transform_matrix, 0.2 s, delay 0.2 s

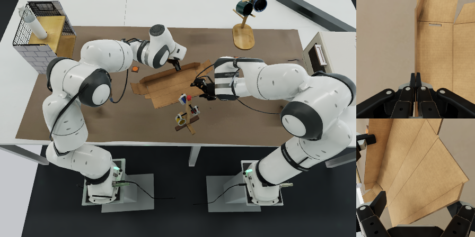R 419 -67 51, 35 67 -66, -30 -59 -75, 88. L 565 28 60, 15 -26 -95, -93 -35 -5, 4. Camera -203 21 1079, 40 0 -92, 1 -100 0
right matrix: 0.888 -0.297 0.350 0.419 -0.459 -0.585 0.668 -0.067 0.007 -0.755 -0.656 0.051; gripper: 0.088
left matrix: 0.323 -0.934 0.153 0.565 -0.899 -0.353 -0.259 0.028 0.295 -0.054 -0.954 0.060; gripper: 0.004

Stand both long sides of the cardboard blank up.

right matrix: 0.847 -0.383 0.368 0.439 -0.527 -0.524 0.669 -0.068 -0.063 -0.761 -0.646 0.076
left matrix: 0.320 -0.936 0.148 0.563 -0.901 -0.349 -0.257 0.027 0.292 -0.051 -0.955 0.059; gripper: 0.000
